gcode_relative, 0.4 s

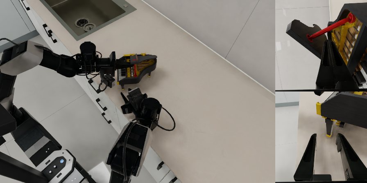R 385 -76 50, 32 94 -15, 95 -33 -1, 29. L 470 -35 129, 71 -69 -15, -10 10 -99, 0. Camera 96 -385 750, 40 33 -85, 63 -77 -1

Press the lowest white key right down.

T1 G91 G1 X-4.3 Y-9.4 Z1.4 A0.0 B0.0 C0.0 S30.0
